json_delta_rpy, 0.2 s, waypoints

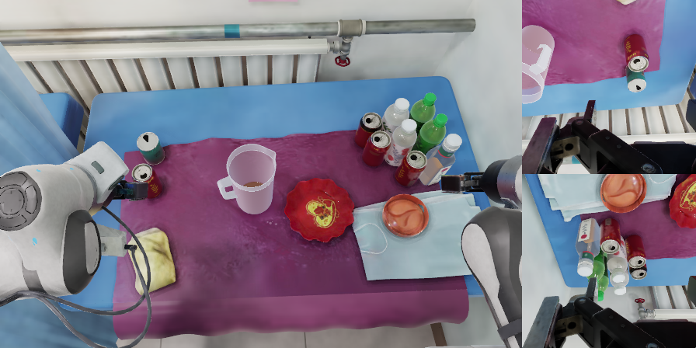R 346 -362 392, 46 1 -89, -1 100 1, 88. L 369 327 381, 46 -2 -89, 9 100 2, 88. Camera 1 42 1142, 45 0 -89, -4 -100 -2

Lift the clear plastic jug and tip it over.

{"left": {"position": {"x": 30.9, "y": -45.5, "z": -15.9}, "rotation": {"roll": -0.7, "pitch": 2.4, "yaw": -4.1}}}
